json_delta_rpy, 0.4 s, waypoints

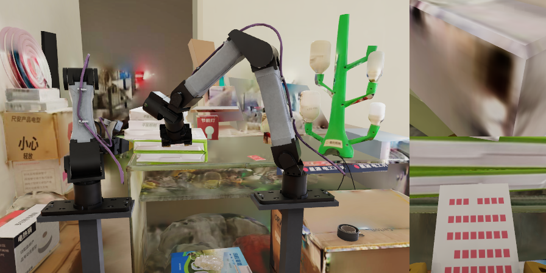R 307 35 106, 80 -8 -60, -5 -100 6, 45. L 474 219 70, 54 -84 -10, -83 -55 8, 0. Camera -711 61 315, 98 -12 -18, -12 -99 0

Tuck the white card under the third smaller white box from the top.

{"right": {"position": {"x": 7.6, "y": 91.9, "z": 34.0}, "rotation": {"roll": 3.1, "pitch": -5.8, "yaw": -4.4}, "grip": 0.45}, "left": {"position": {"x": 0.5, "y": -2.0, "z": 38.4}, "rotation": {"roll": 0.6, "pitch": -3.4, "yaw": -0.7}}}
